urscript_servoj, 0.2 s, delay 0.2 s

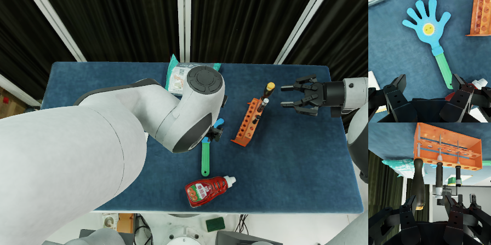R joints -5 28 -26 -117 65 87 -18, 512 -296 178, 8 91 -40, -100 7 -4, 47. L joints -7 -2 -29 -146 -1 146 -59, 372 -18 152, 3 -2 -100, -36 -93 1, 74. Camera 118 8 866, 37 3 -93, 8 -100 0
servoj([-0.0871, 0.4801, -0.4551, -2.0368, 1.1393, 1.5166, -0.3056]) # right
rq_move(115) # right
servoj([-0.1236, -0.0308, -0.5007, -2.5499, -0.0181, 2.5520, -1.0345]) # left
rq_move(33) # left

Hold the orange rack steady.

servoj([-0.1443, 0.6241, -0.4236, -1.8094, 1.0759, 1.3616, -0.2626]) # right
servoj([-0.1781, 0.1200, -0.5286, -2.3645, 0.0954, 2.4640, -1.2102]) # left
